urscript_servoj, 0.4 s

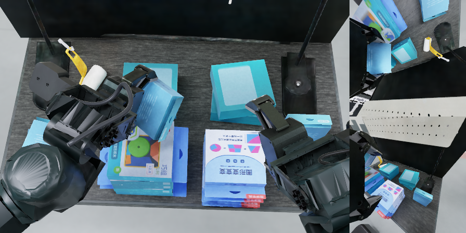R joints -16 -43 48 -128 -119 -33 -62, 454 -106 237, 64 28 -71, -62 -35 -70, 106. L joints -27 35 -47 -108 130 -19 60, 526 95 210, 56 -33 -76, 65 -39 65, 85. Camera 163 29 907, 42 1 -91, 2 -100 0
servoj([-0.2768, -0.7435, 0.8392, -2.2407, -2.0685, -0.5755, -1.0819]) # right
rq_move(2) # right
servoj([-0.4636, 0.6151, -0.8269, -1.8838, 2.2708, -0.3232, 1.0407]) # left
rq_move(53) # left

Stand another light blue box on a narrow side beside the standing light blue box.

servoj([-0.2185, -0.5663, 0.8072, -2.3186, -2.0317, -0.8209, -1.1312]) # right
rq_move(0) # right
servoj([-0.3637, 0.3821, -0.8325, -1.8761, 2.1893, -0.6052, 0.9409]) # left
rq_move(84) # left
